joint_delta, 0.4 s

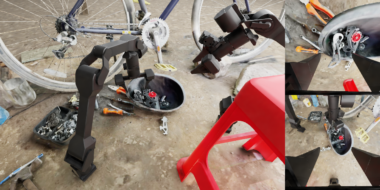R joints 1 48 76 -75 1 1, 118 -169 309, 41 54 -74, 79 -61 0, 86. L joints 9 117 106 -77 5 -38, 270 30 130, -3 -8 -100, -14 -99 8, 86. Camera -340 211 632, 72 -25 -65, -33 -94 0

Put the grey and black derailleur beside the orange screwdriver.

R500500500500500500501 L495501484514495500456
